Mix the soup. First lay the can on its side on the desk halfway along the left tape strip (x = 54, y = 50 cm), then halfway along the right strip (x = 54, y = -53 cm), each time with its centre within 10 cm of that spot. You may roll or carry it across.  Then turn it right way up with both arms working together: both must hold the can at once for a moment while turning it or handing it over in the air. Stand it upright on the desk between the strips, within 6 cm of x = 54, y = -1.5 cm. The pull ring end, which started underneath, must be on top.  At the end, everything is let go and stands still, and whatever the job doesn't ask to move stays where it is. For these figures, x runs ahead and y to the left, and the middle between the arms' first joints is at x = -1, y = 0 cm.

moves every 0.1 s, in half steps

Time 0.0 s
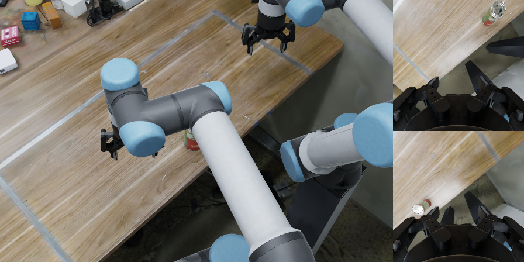C555 R547745488502600499599499511085 L460746399500600498600500510085

L490488485500488500500
L468456449500458500500
L447414396502420501500
L442384351502392501500
L455378330502384501500
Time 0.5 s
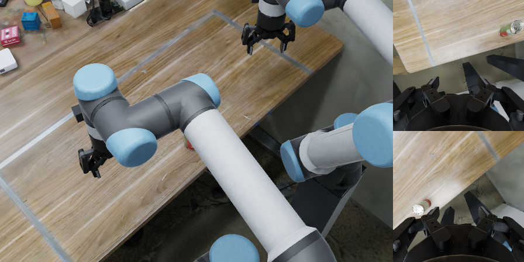C555 R547745488502600499599499511085 L451730380500600499582500557085

L478394343502396501500
L496428389502428501500
L503466447500466500500
L503492486501492498500
hold
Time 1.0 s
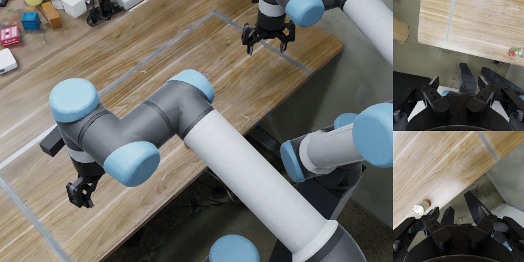C555 R547745488502600499599499511085 L449718362500600500553500585085

hold
hold
hold
R492508498495500502500
R469528490482500504500
R437556478466500509500
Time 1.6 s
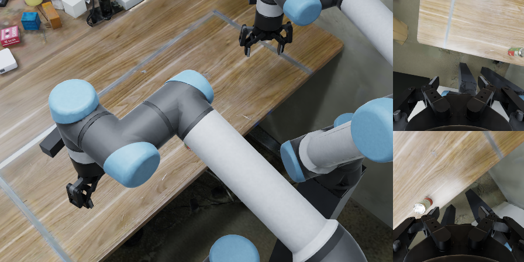C555 R546747488501600495599500511085 L449718362500600500553500585085

R407580462449502511500
R389596445434506512500
R376602431422510510500
R373602420417516507500
R374598417417520503500
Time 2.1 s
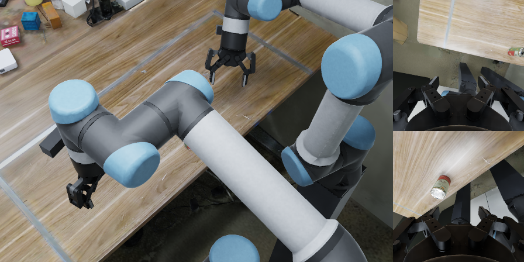C555 R518770473489580441599512499085 L449718362500600500553500585085

R384590420422524497500
R396582428429524493500
R414570440439522490500
R434554453455518492500
R461534470472512492500
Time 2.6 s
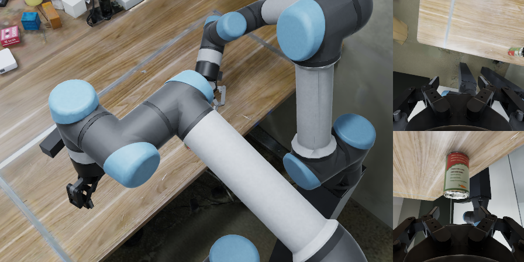C555 R497786460479545413598502478085 L449718362500600500553500585085

R482514486488506496500
R496504495
hold
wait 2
R498510495
R498522492
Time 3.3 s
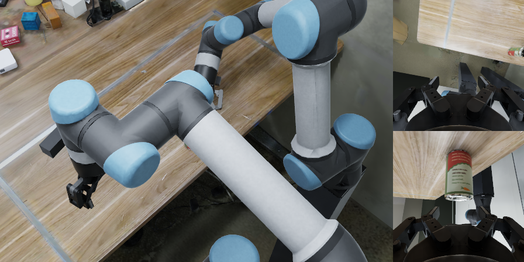C555 R496788458478543412597500476085 L449718362500600500553500585085

R497530489
R498530490
R498530490
R499532493
R499532493
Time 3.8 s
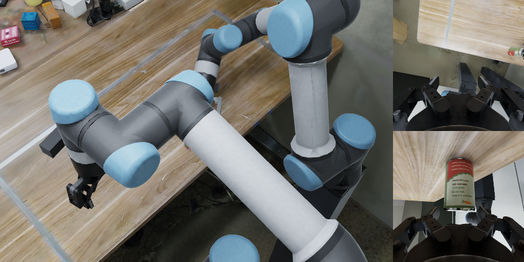C555 R495794457478543412597500476085 L449718362500600500553500585085

R500534496
R500528496
R502524496
R502514496
R501512498
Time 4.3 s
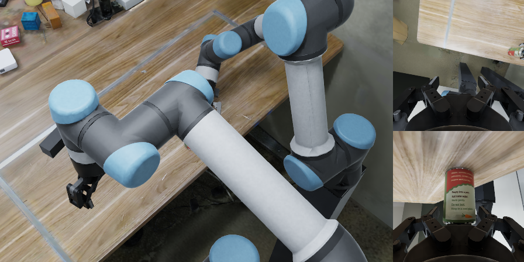C555 R495800456478543412597500476085 L449718362500600500553500585085

R501506498498500499460
R501504498498500499460
R501502498500500500460
R500502500500500500460
R500490500500500500460
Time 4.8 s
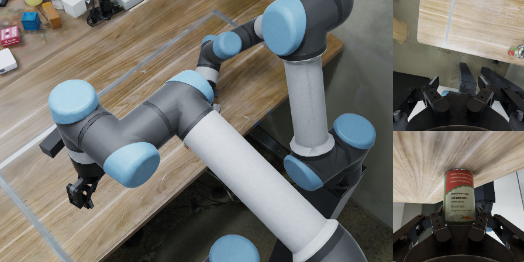C555 R495800456479543412597500476062 L449718362500600500553500585085

R501478498500500500460
R503470499504490509460
R502468501511480517490
R502472501515474524490
R500472500517474523490
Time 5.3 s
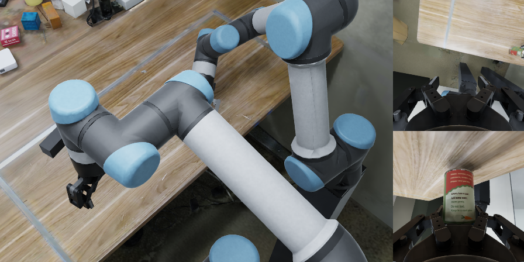C555 R495794456484546413599511488062 L449718362500600500553500585085

R500470500516474525490
R500470500516472525490
R502470501515474524490
R503470499515474522490
R502470501517474523490
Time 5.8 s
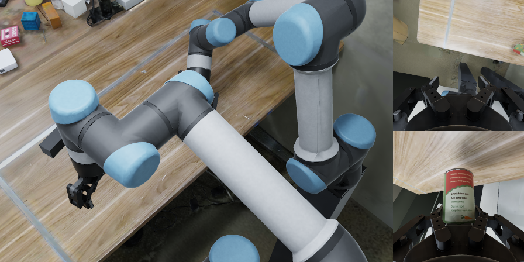C555 R496788456493555417595529511062 L449718362500600500553500585085

R502470501516472525490
R502470501516472525490
R500470500515474524490
R500480500510484515490
R500490500505494507490
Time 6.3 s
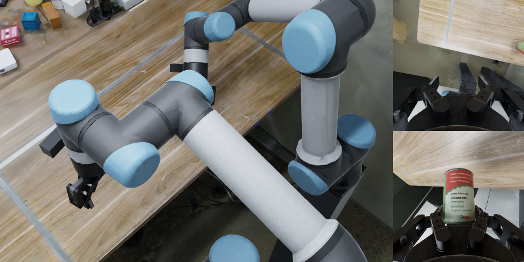C555 R496783456498562422586542531062 L449718362500600500553500585085

hold
hold
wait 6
R492504502502496501490
R465514506510484510490
R424530511521468525490
